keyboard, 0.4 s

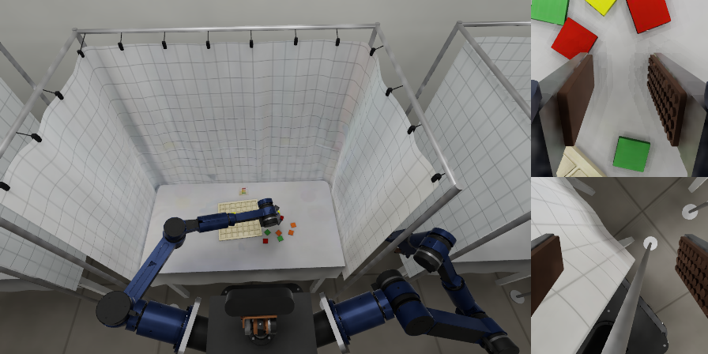R 481 1034 371, -2 96 28, 77 20 -61, 63. L 43 1298 599, 13 97 22, 81 3 -59, 32. Camera 1337, 0 83 55, 100 0 0

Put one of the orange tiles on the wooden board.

L> d51 r4 s31 i3 q12 l2
